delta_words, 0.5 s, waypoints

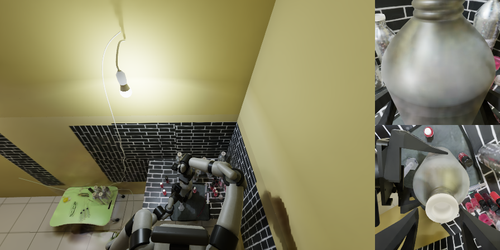R 4 999 465, 0 100 0, 52 1 85, 47. L -5 1104 466, 65 19 74, 75 -1 -66, 86. Camera 1279, 1 72 70, 100 -1 0

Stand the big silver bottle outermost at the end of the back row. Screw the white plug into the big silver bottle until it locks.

R right 54 up 47 near 2 tipaway 1 open 1 L left 2 up 21 cw 6 close 26
